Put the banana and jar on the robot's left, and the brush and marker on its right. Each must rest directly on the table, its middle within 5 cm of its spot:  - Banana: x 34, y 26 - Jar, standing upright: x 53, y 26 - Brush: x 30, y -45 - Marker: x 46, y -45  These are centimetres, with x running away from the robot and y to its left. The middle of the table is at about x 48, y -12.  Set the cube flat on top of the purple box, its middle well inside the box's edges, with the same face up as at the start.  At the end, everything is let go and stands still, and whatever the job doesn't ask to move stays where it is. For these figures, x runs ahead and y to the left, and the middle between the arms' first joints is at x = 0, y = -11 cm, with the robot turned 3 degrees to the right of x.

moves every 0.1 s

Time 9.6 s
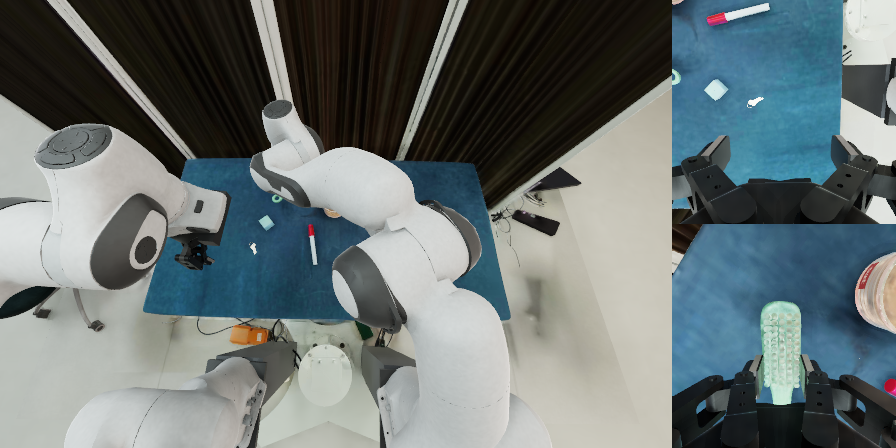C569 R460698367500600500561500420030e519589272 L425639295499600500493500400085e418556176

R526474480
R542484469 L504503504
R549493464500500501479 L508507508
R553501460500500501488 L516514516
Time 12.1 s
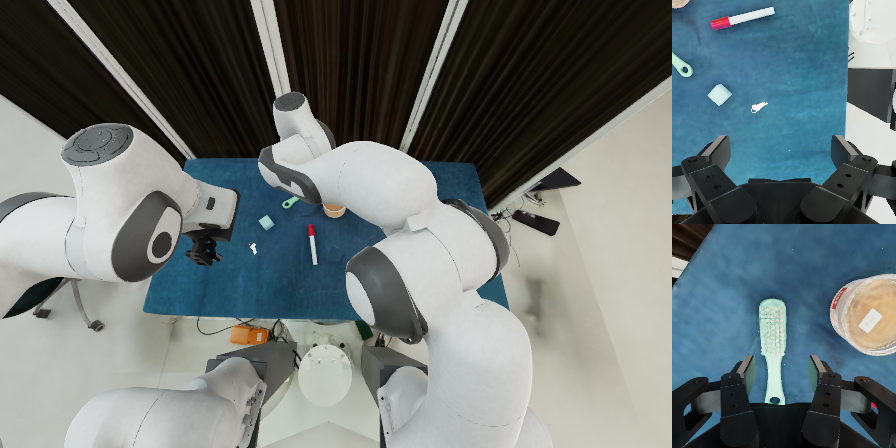C569 R466694367499600500563500423050e522585270 L428642297499600500493500400085e419554180

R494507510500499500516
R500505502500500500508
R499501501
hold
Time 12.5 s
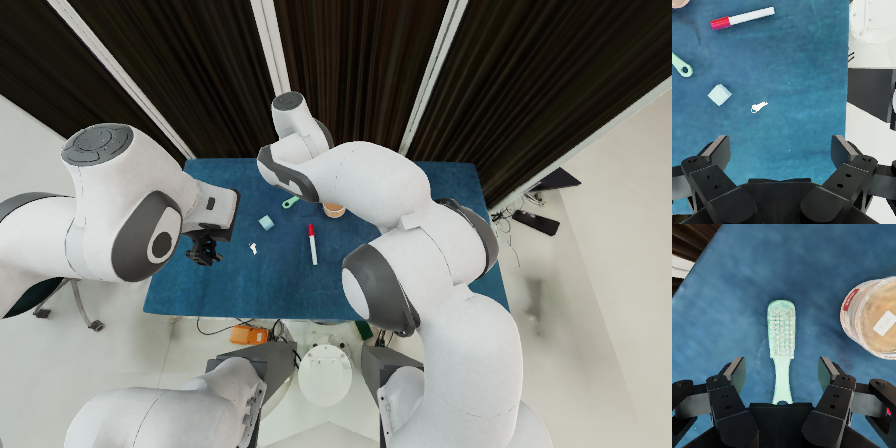C569 R465695368499600500563501423062e521588272 L428642297499600500493500400085e419554180

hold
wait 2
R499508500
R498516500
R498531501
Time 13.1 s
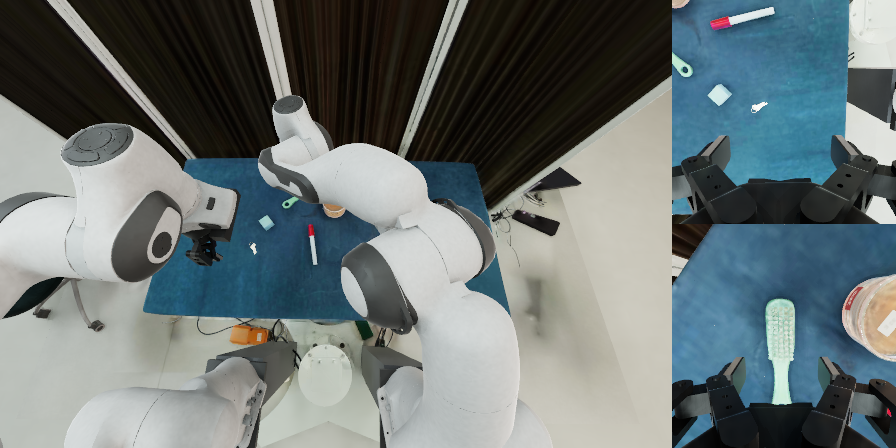C569 R465699368499600500563500423062e521590273 L428642297499600500493500400085e419554180

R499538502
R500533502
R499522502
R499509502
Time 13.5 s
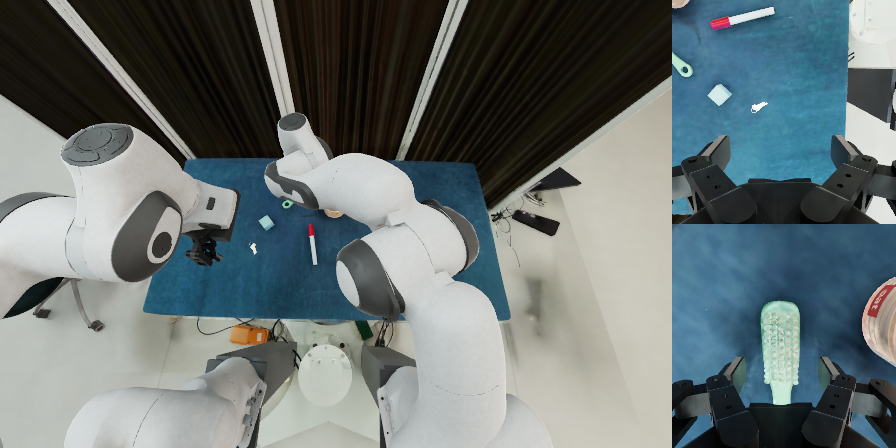C569 R465711368499600500563500423062e519596276 L428642297499600500493500400085e419554180

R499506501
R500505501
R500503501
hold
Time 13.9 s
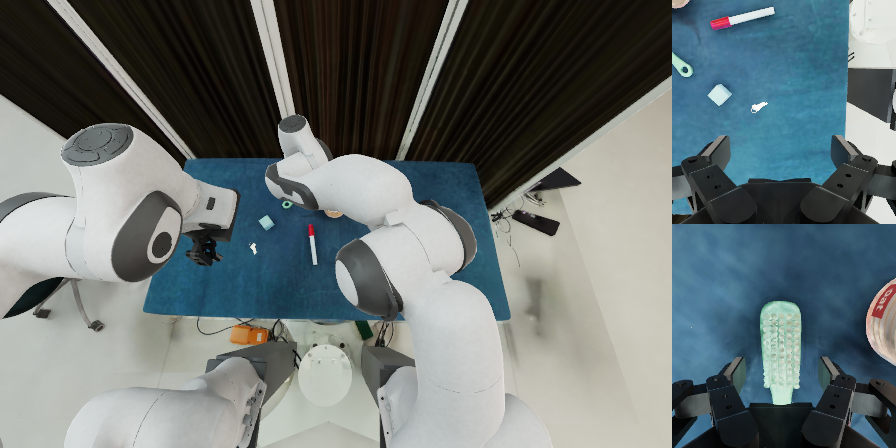C569 R465713368499600500563500423062e519597276 L428642297499600500493500400085e419554180

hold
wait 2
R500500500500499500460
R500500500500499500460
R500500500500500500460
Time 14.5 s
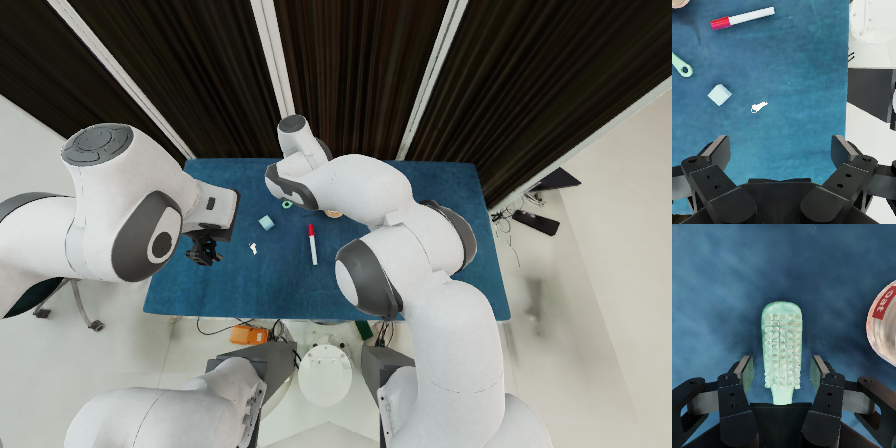C569 R465713368499600500564500423046e519597276 L428642297499600500493500400085e419554180

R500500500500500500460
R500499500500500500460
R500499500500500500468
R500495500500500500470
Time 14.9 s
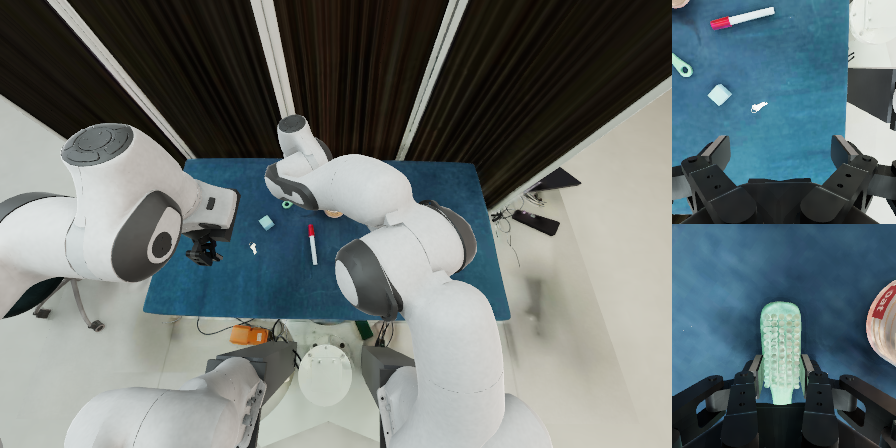C569 R465713368499600500564500423030e519596276 L428642297499600500493500400085e419554180

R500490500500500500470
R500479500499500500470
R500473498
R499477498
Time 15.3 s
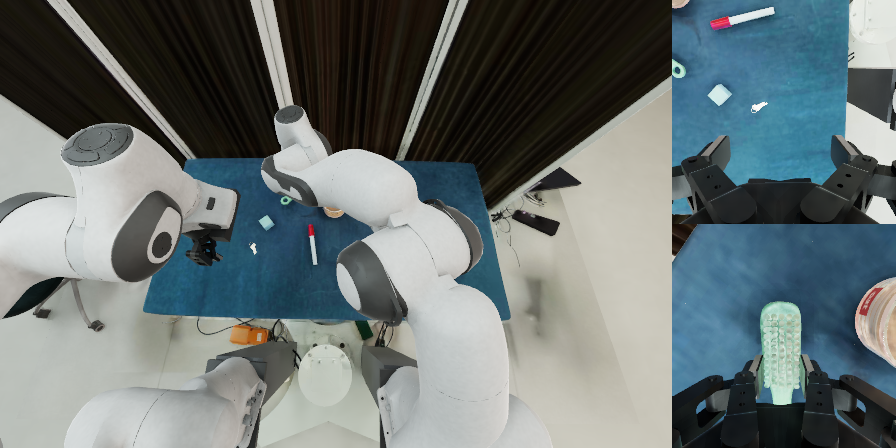C569 R465704369500600500563500423030e520593275 L428642297499600500493500400085e419554180

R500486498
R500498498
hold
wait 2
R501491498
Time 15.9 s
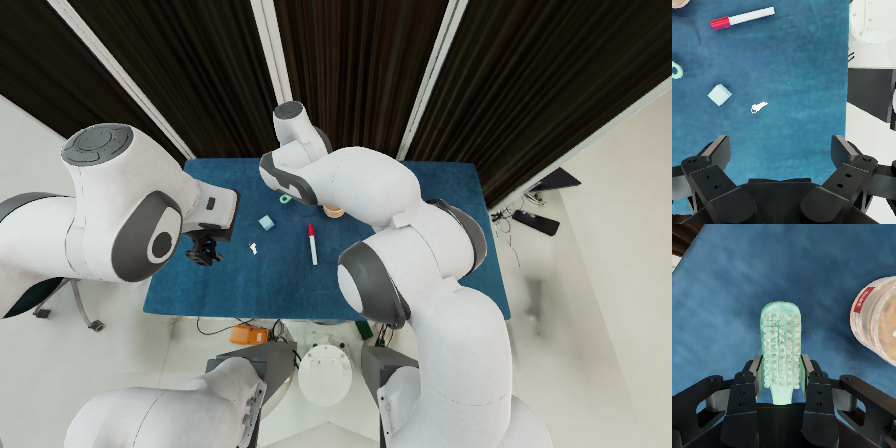C569 R465702369500600500563500423030e520591273 L428642297499600500493500400085e419554180

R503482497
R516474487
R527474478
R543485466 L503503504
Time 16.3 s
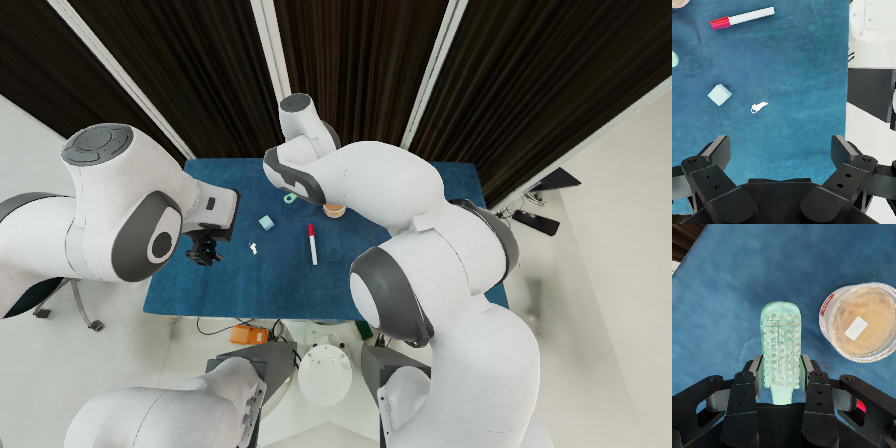C569 R473693363500600499563499423030e525581268 L428642297499600500493500400085e419554181

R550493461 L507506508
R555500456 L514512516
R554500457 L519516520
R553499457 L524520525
